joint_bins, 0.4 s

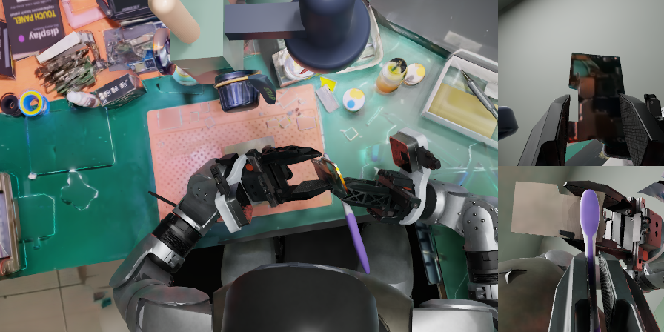R joints 3 -26 3 -15 80 62 63, 145 -32 175, 13 86 49, 35 42 -84, 7. L joints -11 32 -37 -4 -26 -58 -37, 164 -8 214, 8 -82 56, -84 -36 -40, 35. Camera 154 -12 865, 3 13 -99, 0 -99 -13

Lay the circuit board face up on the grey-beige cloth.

121 101 110 123 125 132 123 0 144 162 134 111 121 141 131 0
